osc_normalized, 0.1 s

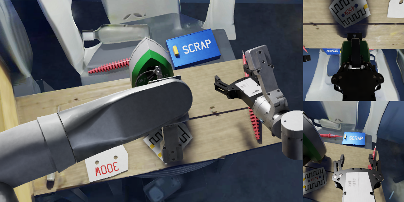R 461 -210 177, 80 16 -58, 17 -98 -3, 70. L 444 -19 194, 35 -2 -94, 2 100 -1, 22. Camera 124 68 1119, 32 -7 -95, -22 -97 0

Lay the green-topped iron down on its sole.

[-0.001, 0.005, -0.002, 0.004, 0.001, 0.000, -1.00, 0.019, -0.007, 0.007, -0.003, 0.035, 0.102, 1.00]
